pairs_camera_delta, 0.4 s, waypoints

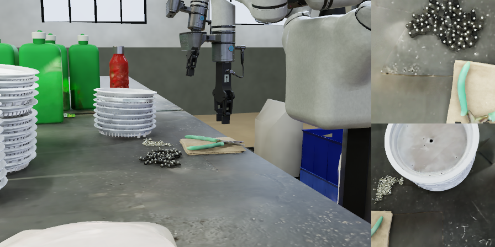R 15 -166 1306, -13 99 1, -19 -4 98, 25. L 92 -15 1010, 1 98 18, -28 -18 94, 30. Camera 253, 0 -98 -18

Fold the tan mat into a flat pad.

R: position x=+0 y=+0 z=+0 grip=+1 | L: position x=+59 y=-58 z=-6 rotation rx=-0.3 ry=+0.8 rz=+0.2 grip=+1
